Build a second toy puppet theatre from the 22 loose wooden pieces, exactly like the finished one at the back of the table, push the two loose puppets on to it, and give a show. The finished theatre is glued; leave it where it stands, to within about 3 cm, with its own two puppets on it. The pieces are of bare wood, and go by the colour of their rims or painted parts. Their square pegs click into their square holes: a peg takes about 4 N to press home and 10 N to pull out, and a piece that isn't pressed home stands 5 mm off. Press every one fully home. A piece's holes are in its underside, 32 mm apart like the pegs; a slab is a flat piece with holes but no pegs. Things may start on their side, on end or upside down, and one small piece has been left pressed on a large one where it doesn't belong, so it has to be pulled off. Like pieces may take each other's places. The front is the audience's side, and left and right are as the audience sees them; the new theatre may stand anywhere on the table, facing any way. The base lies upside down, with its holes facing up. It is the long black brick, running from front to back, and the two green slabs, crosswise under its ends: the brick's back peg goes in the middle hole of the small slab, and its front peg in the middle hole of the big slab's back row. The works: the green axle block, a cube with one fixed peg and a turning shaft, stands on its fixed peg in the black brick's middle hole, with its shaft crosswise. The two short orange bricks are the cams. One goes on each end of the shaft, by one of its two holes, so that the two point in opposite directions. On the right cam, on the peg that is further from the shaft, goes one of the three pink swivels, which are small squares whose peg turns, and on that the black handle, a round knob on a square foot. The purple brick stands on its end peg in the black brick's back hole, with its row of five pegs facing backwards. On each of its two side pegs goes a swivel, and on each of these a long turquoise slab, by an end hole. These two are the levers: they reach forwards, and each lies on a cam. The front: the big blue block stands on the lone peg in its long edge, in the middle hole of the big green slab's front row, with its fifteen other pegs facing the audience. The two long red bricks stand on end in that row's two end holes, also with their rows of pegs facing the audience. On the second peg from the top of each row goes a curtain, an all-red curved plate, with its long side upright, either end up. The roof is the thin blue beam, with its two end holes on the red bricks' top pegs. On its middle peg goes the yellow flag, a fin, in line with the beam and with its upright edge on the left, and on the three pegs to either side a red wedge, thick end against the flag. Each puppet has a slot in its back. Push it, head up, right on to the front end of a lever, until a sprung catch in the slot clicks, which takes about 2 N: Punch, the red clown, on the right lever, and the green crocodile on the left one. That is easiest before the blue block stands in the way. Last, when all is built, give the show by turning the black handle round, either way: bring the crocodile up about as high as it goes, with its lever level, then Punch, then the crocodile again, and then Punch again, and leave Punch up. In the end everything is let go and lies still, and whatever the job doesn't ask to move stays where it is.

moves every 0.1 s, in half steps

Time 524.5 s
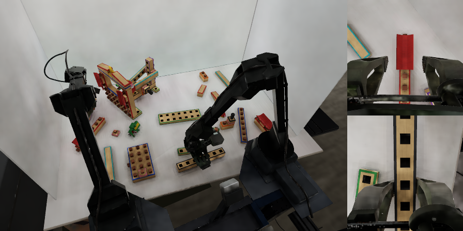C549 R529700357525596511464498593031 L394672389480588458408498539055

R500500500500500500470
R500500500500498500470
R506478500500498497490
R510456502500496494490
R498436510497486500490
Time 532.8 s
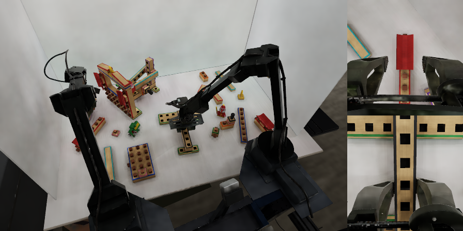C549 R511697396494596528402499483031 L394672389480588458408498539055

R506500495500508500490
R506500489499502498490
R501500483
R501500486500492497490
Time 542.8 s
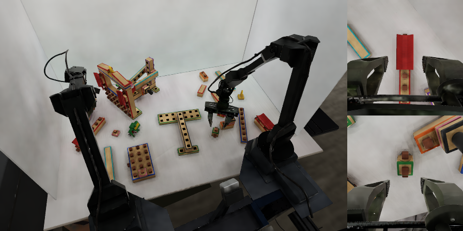C549 R550690395491597477404498527050 L394672389480588458408498539055

R493544495
R495548488
R498546483499498498500
R501540480496500498500
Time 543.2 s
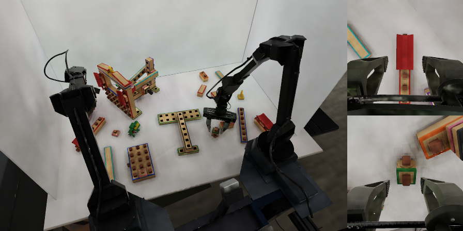C549 R549699393492597477404498527050 L394672389480588458408498539055

R501524486
R502510493
hold
hold
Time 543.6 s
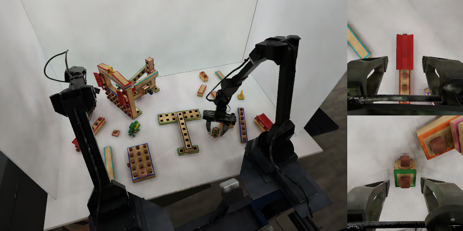C549 R549701392492597476404499527050 L394672389480588458408498539055

hold
hold
hold
hold
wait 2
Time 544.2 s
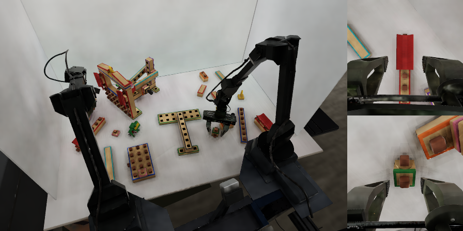C549 R550701392492597476404499527050 L394672389480588458408498539055

R498500501500500500460
R498500501500498500460
R500500500500500500464
R498500501501500502470
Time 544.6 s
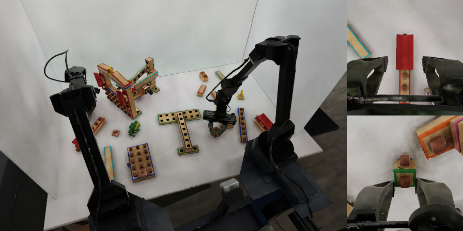C549 R550701392492597476404499526031 L394672389480588458408498539055

R498500501500500500470
R501500502500500500470
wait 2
R503474492494500500490 L517490496503502495500
R507450483490500498490 L535478491505504488500
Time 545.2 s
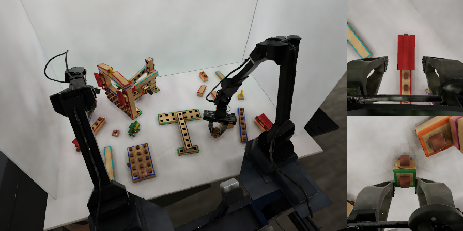C549 R550699391493596474403500526031 L395671388481589458408499539055

R503408482488486505490 L569454485509506477500
R497380484489474515490 L595436482511508470500
R479368481489454536490 L622424477514510461495
R461368486488440553490 L638420471516510454495
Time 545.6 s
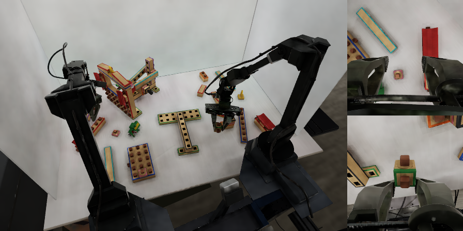C549 R548680386488592463401488503031 L411661385497593465411513544053

R447374490491436566490 L647420471517512449500
R437378494493438572490 L649422474517512446500
R431380496497444579490 L653428484517514443500
R426382497496448585490 L653432497517516440500
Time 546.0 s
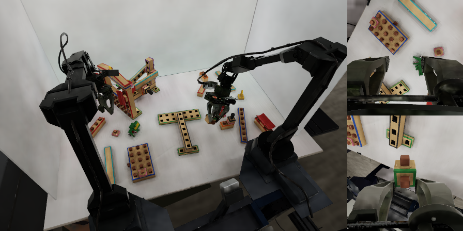C549 R538660382468580449422447466031 L436647382524594474422535552051

R428382496500454589490 L654440510513518436500
R429380495503460592490 L654446520509520434500
R438386498506470587490 L653452524505520432500
R446394502508478580490 L650456530502520429500
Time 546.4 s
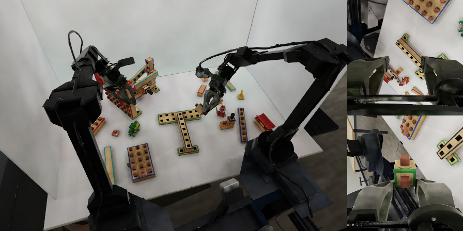C549 R527642379447558438470419450031 L462638385555579475446557562051

R461418507510488560490 L648464525497520426500
R471438509508494543490 L646466519493518421500
R482462513505500525490 L647468511487516421500
R489476512503502513490 L643468506485514421500
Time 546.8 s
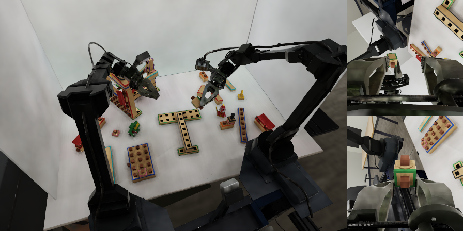C549 R523634378439547436490415448031 L488632387581547465483577562051

R494484511504504507490 L632474503485508431500
R495486512505504506490 L618484499484504442500
R496486511505502506490 L584496491489500462500
R496488511502502506490 L556504486491498481500
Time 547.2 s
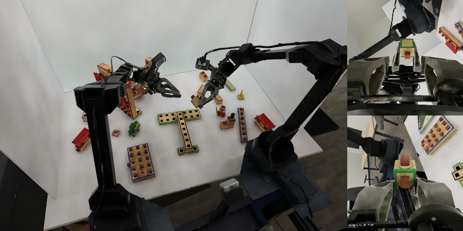C549 R523633379438546437491416447031 L505629387589521460507582557051

R498490510 L528506492497496490500
R497494505 L511502498499496493500
R497496503 L506500500
L504498499
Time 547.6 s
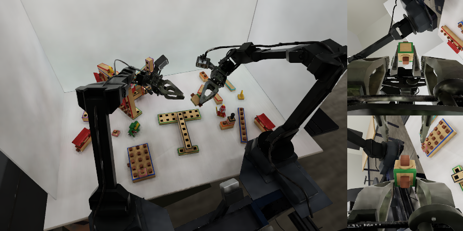C549 R522632380437546438492416446031 L509631386590518461508583555051

hold
L503496500
hold
hold
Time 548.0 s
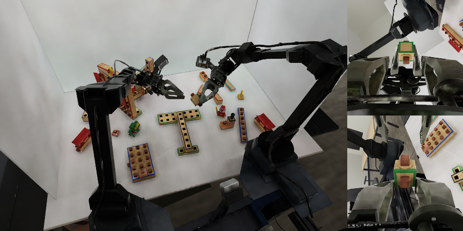C549 R522632380436546438492416446031 L509630386591516461509583556051

hold
hold
L519502494
L538504489
L551506483
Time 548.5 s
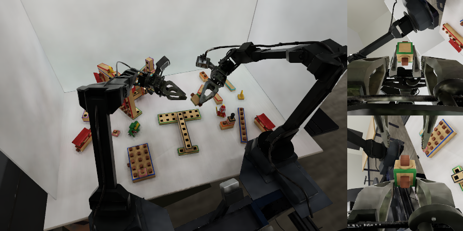C549 R522632380436546438492416446031 L512631385591516462509583555051

L557504477
L546500479
L534498481
L518496490
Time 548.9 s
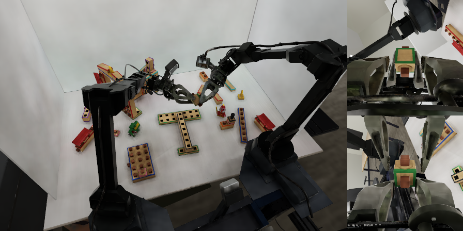C549 R522632380436546438492416446031 L519632382591516461509583555051

L509496495
L504496499
L502494499
L502496499
L502496499
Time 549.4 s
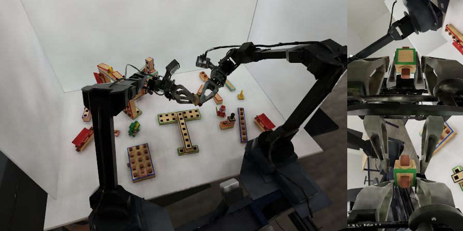C549 R522632380436546438492416446031 L520632381591516461509583555051

hold
hold
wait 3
L500500500498500501460
L500500500497500500460
